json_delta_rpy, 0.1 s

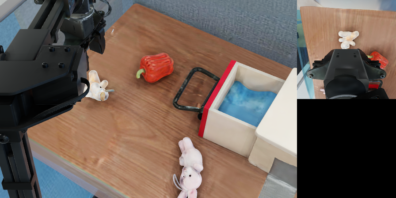R 298 204 120, 0 1 -100, 99 11 0, 37. Camera -8 -134 614, 48 34 -81, 58 -81 0

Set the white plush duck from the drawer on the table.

{"arm": {"position": {"x": -1.1, "y": 1.6, "z": 0.0}, "rotation": {"roll": -0.2, "pitch": -0.7, "yaw": 0.4}, "grip": 0.67}}
